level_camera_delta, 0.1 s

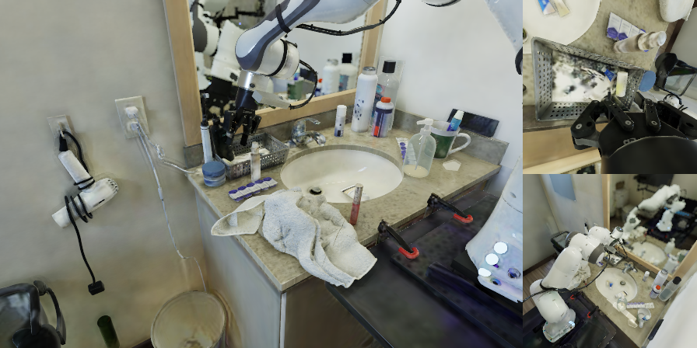R -83 412 885, -29 93 -21, -64 -35 -68, 58. Camera 503, -1 51 86, 100 1 0

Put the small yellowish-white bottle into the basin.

R498515495501502501492
